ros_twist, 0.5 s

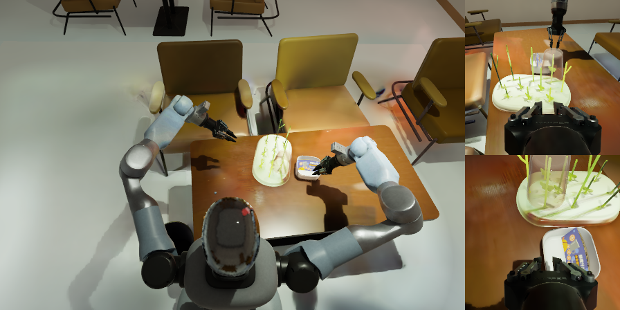R 503 -415 91, 15 41 -90, 96 -26 5, 21. L 614 -21 213, -13 -78 -61, -99 16 0, 22. Camera -174 7 1234, 56 -1 -83, 0 -100 1

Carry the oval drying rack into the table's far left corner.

right_twist: {linear: {x: 0.022, y: 0.018, z: 0.045}, angular: {x: 0.11, y: -0.05, z: -0.32}}
right_gripper: {position: 0.022}
left_twist: {linear: {x: -0.002, y: -0.010, z: -0.014}, angular: {x: 0.00, y: 0.00, z: -0.01}}
left_gripper: {position: 0.022}
